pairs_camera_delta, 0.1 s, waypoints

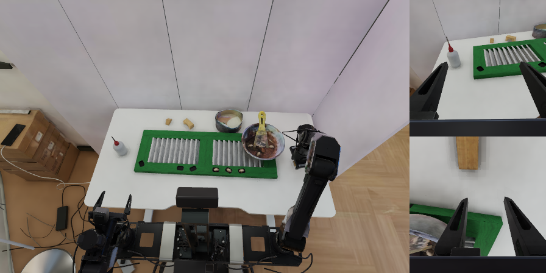R 436 128 1064, 11 51 86, 14 84 -52, 49. L -334 226 833, 8 -82 57, 99 12 2, 98. Camera 1054, -2 -53 -85

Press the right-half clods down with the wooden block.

R: position x=+45 y=-24 z=+21 rotation rx=-0.1 ry=+0.6 rz=+1.0 grip=+1 | L: position x=+0 y=+0 z=+0 rotation rx=+0.1 ry=+0.0 rz=+0.0
